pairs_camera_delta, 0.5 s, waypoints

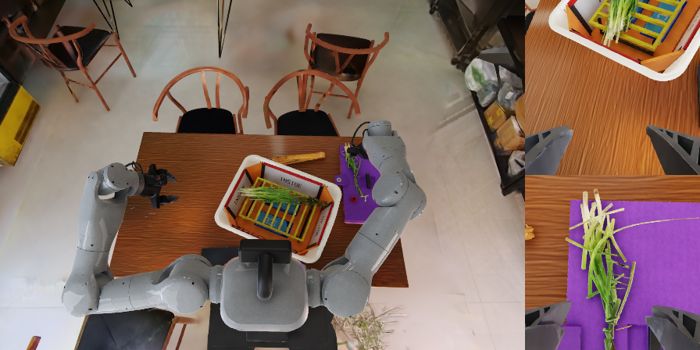R 413 -72 1340, 3 22 98, 100 4 -3, 61. L -309 50 1115, 50 14 85, 17 95 -26, 55. Camera 1305, -2 -47 -89

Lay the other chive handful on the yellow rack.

R: position x=+2 y=+32 z=+81 rotation rx=-0.1 ry=+0.8 rz=+1.7 grip=-1 | L: position x=+0 y=+0 z=+0 rotation rx=+0.1 ry=+0.0 rz=+0.1 grip=+1
